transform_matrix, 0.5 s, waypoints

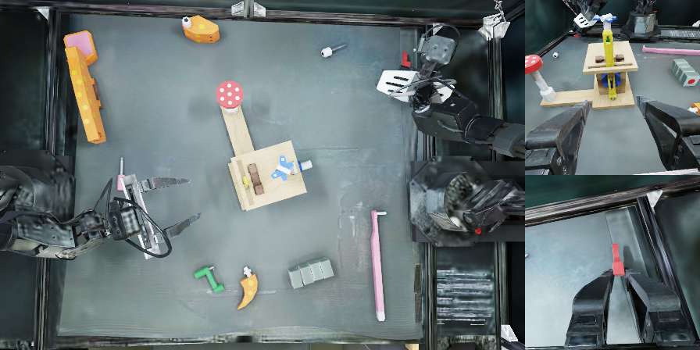R 299 -361 36, 68 -15 -72, -20 -98 1, 11. L 0 106 137, 30 -92 -26, -95 -31 -3, 59. Camera 10 10 846, 5 -6 -100, 1 -100 6
right matrix: 0.705 -0.203 0.680 0.299 -0.140 -0.979 -0.148 -0.361 0.695 0.009 -0.719 0.036; gripper: 0.011
left matrix: 0.056 -0.951 0.305 0.000 -0.254 -0.309 -0.917 0.106 0.966 -0.026 -0.259 0.137; gripper: 0.059

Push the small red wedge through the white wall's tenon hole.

right matrix: 0.691 -0.219 0.689 0.301 -0.165 -0.976 -0.145 -0.360 0.704 -0.014 -0.710 0.060; gripper: 0.000
left matrix: 0.056 -0.951 0.306 0.000 -0.255 -0.310 -0.916 0.106 0.965 -0.026 -0.259 0.137; gripper: 0.060
